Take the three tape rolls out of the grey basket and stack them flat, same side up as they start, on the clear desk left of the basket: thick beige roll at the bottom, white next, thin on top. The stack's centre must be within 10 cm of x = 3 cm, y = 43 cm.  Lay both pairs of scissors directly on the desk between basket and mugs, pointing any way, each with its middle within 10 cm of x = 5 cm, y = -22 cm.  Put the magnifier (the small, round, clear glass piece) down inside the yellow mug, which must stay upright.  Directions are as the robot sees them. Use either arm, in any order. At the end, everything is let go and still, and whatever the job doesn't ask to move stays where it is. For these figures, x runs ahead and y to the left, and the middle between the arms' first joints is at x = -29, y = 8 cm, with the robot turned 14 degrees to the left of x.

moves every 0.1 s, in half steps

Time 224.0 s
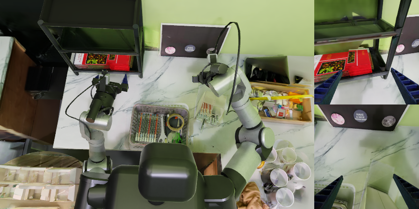C571 R568743379493584554599502511103e604711297 L456738380516525595599500483103e441763267

R500500500500500500485 L524506484494500501491
R500500500500500500485 L546510470488502504491
R500500500500500500478 L581512450479506506477e496490525
R500500500500500500485e512480496 L599516435469506507481e496480547
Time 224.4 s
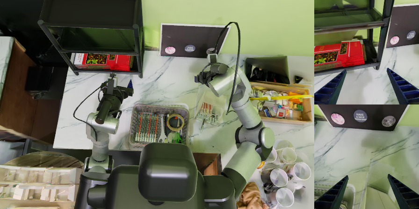C571 R567743378492584554599502511079e604710297 L467742372516539591598500483082e443761271

R500500500500500500479e515476493 L610512431463510512472
R502498502502500498485 L612510431460510513481
R500498500500500500478 L610510431456510513472e381324662
R500498500500500500485 L610516431452510514481e339242677
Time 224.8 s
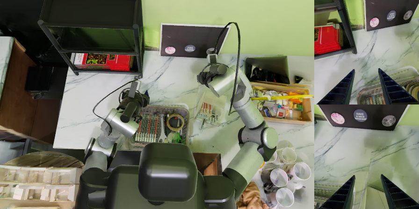C571 R568743378493584554599502511051e606707297 L492743359523560576596498472047e445748289

R500498502500500500478 L588540419439504526478e403228662
R500498502500500500485e510482496 L584554405428498530486e501256630
R500498500500500500493e511478494 L573554413432492531492e569326586
R502498502 L583546427446496527500e609404547
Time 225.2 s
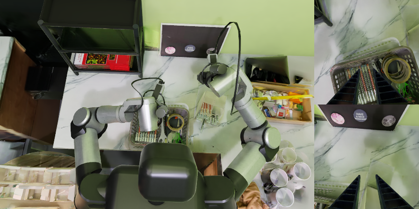C571 R568743378493584554599502510033e607705296 L511753341514590542595500469029e443715310

L584558446462504516500
L573576451467504509500
L542576471479502506500
L516568489490500504500e508498501
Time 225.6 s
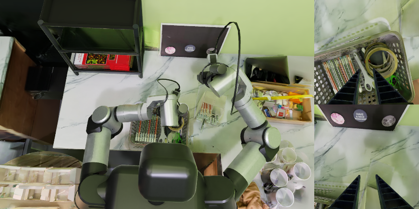C571 R568743379493584554599502511033e607705296 L524767333509597524594500466029e458715311

Re506490497 L502540498e494488503
Re506490497 L496510503
R504498499
hold
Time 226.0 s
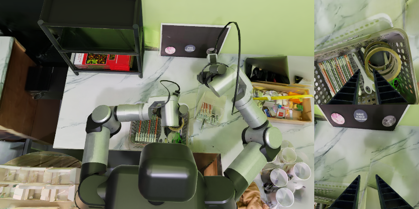C571 R568743379493584554599502511033e608704296 L524771333508597523594500467029e457714311

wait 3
L498524502
L498548502
L496552499
L497542496e492494501
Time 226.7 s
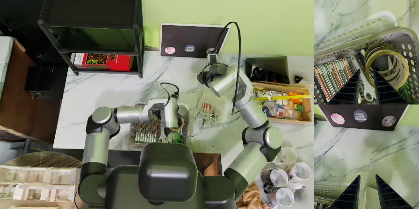C571 R568743379493584554599502511033e608703296 L524779333508597523594500467029e456717310

L500524498500500500472e492486503
L496506503502500502472
L500500500500500500486
L500500500500500500493
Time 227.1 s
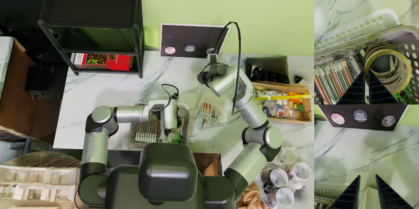C571 R568743379493584554599502511033e608703296 L524780333508597523594500467008e456715311

L500500500500500500493
L500500500500500500493
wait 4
L494472501
L488444502
L449428512
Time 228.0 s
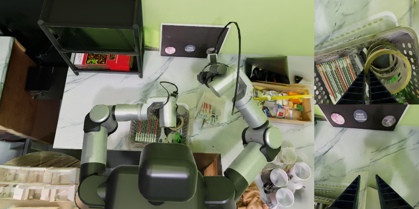C571 R568743379493584554599502511033e608703296 L521773333508597523594500467008e452711311

L412430519e411442503
L387446525502500500493e387444492
L383460525
L378478522504502497493
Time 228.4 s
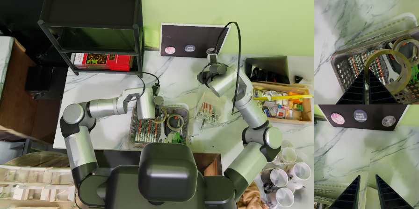C571 R568743379493584554599502511033e608703296 L497763339508597524594501467008e431702308

L378488522
L376500521
L376506523502500500493
L376520523
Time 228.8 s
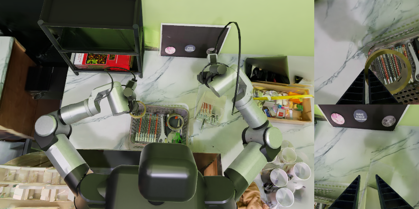C571 R568743379493584554599502511033e608703296 L471763344509596526594501466008e410700297

L378530522502498498493
L382546522
L384558521
L404580518
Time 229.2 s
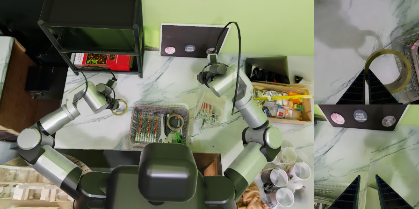C571 R568743379493584554599502511033e608703296 L447773349510596527594500466008e398701285

L419596515502498500493
L456590503
L479576497
L502550498
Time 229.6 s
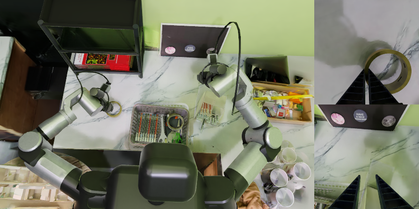C571 R568743379493584554599502511033e608703296 L439789351510595528594500466008e396706282

L499532496
L500514500500500500521
L500506498498500500521
L500502500500500500515
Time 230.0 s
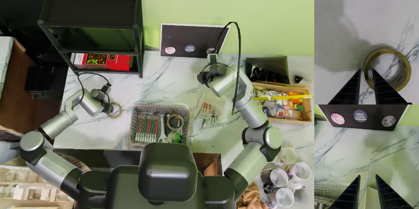C571 R568743379493584554599502511033e608703296 L439792350510596528594500467027e397708282

hold
hold
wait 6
L504472499
L506444499
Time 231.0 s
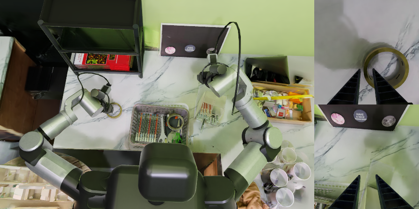C571 R568743379493584554599502511033e608703296 L439789350509596527594500467027e397707282

L540416497
L571410490500500500500
L603418487
L613432483498502500500
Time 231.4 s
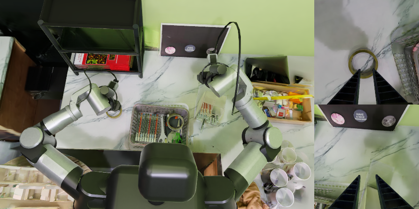C571 R568743379493584554599502511033e608703296 L454773347509596526595500468027e401702288

L620442480
L618448480e572510565
L620458478498504502500e582508566
L624462479
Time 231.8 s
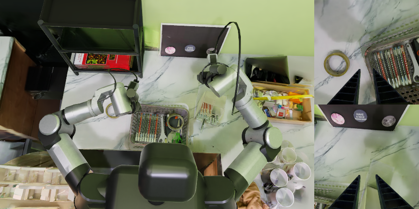C571 R568743379493584554599502511033e608703296 L480764342508596525594500467027e417704301

L624474479
L624482479498500500500
L624496477
L622506480e610478528
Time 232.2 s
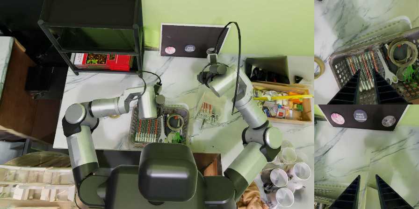C571 R568743379493584554599502511033e608703296 L506762337509597524595499467027e438704311

L612530479498502502500e604484517
L605546485
L563560490
L526562496
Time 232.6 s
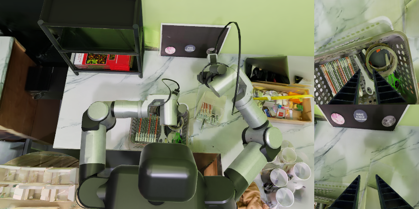C571 R568743379493584554599502511033e608703296 L524771334508597524594500466027e455704313

L504540499
L503512495
hold
hold
L500524502
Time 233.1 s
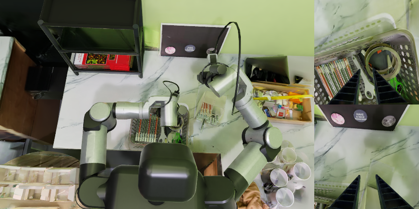C571 R568743379493584554599502511033e608703296 L524775334508597523594500467027e455707312

L501548504
L500552498
L500542500
L500522500498500500473
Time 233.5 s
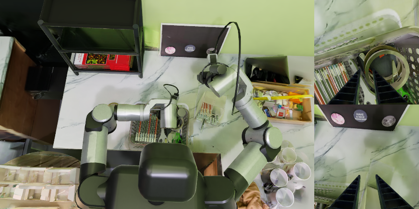C571 R568743379493584554599502511033e608703296 L524784335508597523594500467021e456711312

L498508498498500500473
L502500500500500500487
L502500500500500500493
L500500500500500500493
L500500500500500500493
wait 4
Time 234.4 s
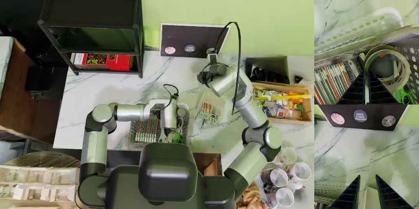C571 R568743379493584554599502511033e608703296 L524785334508597523594500467008e455711312

L496474501
L492448501
L457428511
L423424513
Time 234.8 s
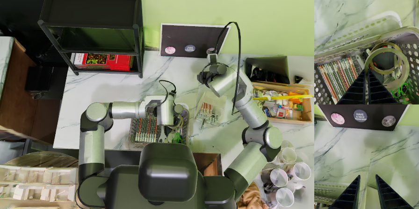C571 R568743379493584554599502511033e608703296 L517774335508597522594500467007e449707312

L396438519
L391452518504502499494
L384470519
L384478519502500500494
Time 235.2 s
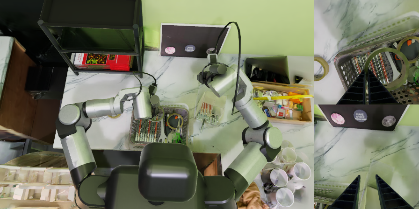C571 R568743379493584554599502511033e608703296 L494765340508597524594501467007e428701307

L382488522
L382492522504500497494
L382502524
L380510524
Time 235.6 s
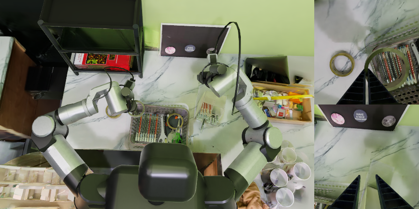C571 R568743379493584554599502511033e608703296 L469765345509596526594500466007e409698296

L382522524
L380530524502496500494
L390546520
L398560519
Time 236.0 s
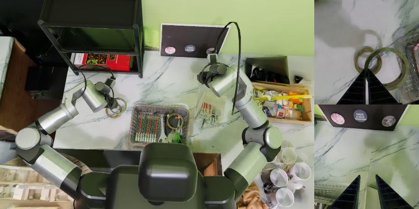C571 R568743379493584554599502511033e608703296 L446772350509596527594500466007e398698285

L435564511500498500494
L464564504e491534485
L490538500e497526494
L498510498
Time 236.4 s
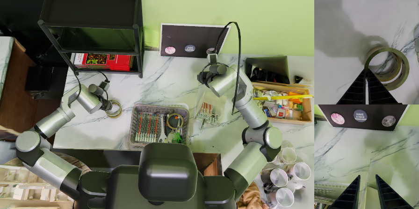C571 R568743379493584554599502511033e608703296 L439782350509596527594501467007e396702282

L501496504
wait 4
L502512498
L503528495502500498494
L502532489
